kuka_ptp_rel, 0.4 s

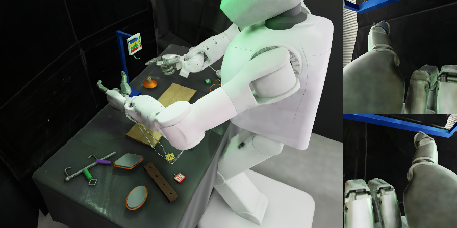R joints 61 -43 -1 77 -10 -25 23, 563 -113 141, 42 91 1, -80 37 46, 94, tips -58 -45 199, -59 -160 197, -24 -79 95, -4 -81 90, 15 -87 80. L joints 67 -40 -2 73 0 -30 32, 621 136 207, 56 -81 14, 79 49 -36, 94, tips -59 47 196, -61 158 195, -25 78 98, -4 80 93, 15 85 83. Camera -16 879 870, 32 -66 -68, -90 -43 -2

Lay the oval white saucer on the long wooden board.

R: PTP_REL {A1 -7.88, A2 -16.92, A3 9.40, A4 2.21, A5 -17.23, A6 17.06, A7 -2.29}
